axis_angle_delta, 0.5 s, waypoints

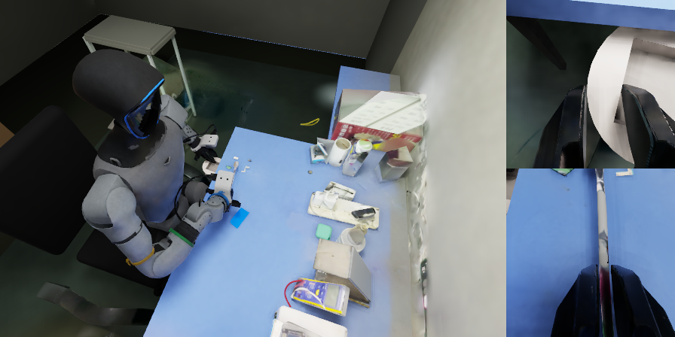R 146 109 34, -6 76 -65, 100 8 1, 8. L 22 263 -32, 59 8 -80, 13 -99 0, 20. Camera 341 -273 782, -16 54 -82, 96 29 1

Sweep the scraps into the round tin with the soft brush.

right rotation: -0.96 0.27 -0.06 0.1; gripper: 0.0
left position: 1.1 -1.3 0.0; rotation: -0.69 0.72 0.04 0.9; gripper: 0.0
